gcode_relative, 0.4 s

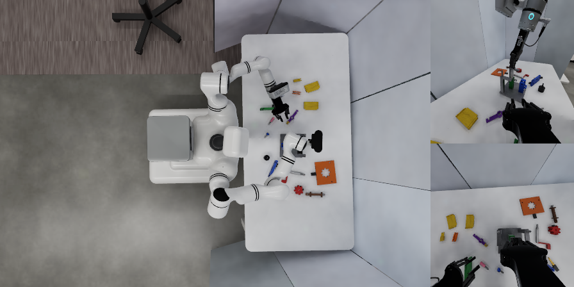R 415 -10 156, 27 -2 -96, -4 -100 1, 16. L 345 133 100, 41 -79 -46, -89 -46 0, 20. Camera -17 -50 2007, 0 3 -100, 100 -2 0

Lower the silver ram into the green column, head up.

T1 G91 G1 X0.8 Y0.1 Z-10.4 A0.0 B0.0 C0.0 S0.1
T2 G91 G1 X0.0 Y0.0 Z0.0 A0.0 B0.0 C0.0 S20.0
